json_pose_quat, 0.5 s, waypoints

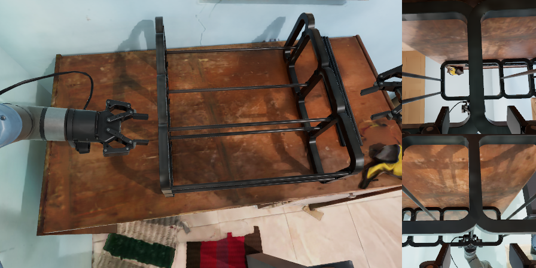R 443 -431 225, -1 87 -49, -100 -1 1, 65. L 459 125 160, -3 -95 -30, 100 -3 2, 66. Camera 207 42 728, 37 -9 -93, -12 -99 5
{"right": {"position": [0.443, -0.431, 0.225], "rotation": [0.353, -0.612, 0.610, 0.359], "gripper": 0.065}, "left": {"position": [0.459, 0.125, 0.160], "rotation": [0.417, 0.582, 0.556, -0.422], "gripper": 0.066}}

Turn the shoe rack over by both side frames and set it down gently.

{"right": {"position": [0.445, -0.410, 0.155], "rotation": [0.435, -0.552, 0.564, 0.433], "gripper": 0.066}, "left": {"position": [0.459, 0.106, 0.127], "rotation": [0.461, 0.539, 0.531, -0.464]}}
